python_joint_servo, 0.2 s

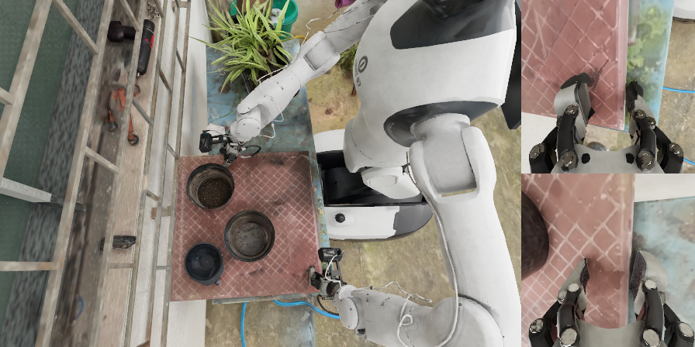R joints -48 -88 39 -63 -42 40 47, 496 32 19, 42 22 -88, 2 -97 -23, 53. L joints 122 3 -59 -95 86 0 20, 174 453 19, 27 -37 -89, -96 -2 -28, 42. Camera 365 423 1045, 0 -31 -95, -100 2 0
right.servo_j([-0.837, -1.538, 0.673, -1.091, -0.739, 0.693, 0.828])
right.gripper.move(0.053)
left.servo_j([2.134, 0.058, -1.023, -1.658, 1.507, -0.008, 0.352])
left.gripper.move(0.042)

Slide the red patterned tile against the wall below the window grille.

right.servo_j([-0.835, -1.553, 0.675, -1.084, -0.738, 0.688, 0.824])
right.gripper.move(0.051)
left.servo_j([2.120, 0.051, -1.042, -1.643, 1.513, -0.024, 0.358])
left.gripper.move(0.040)
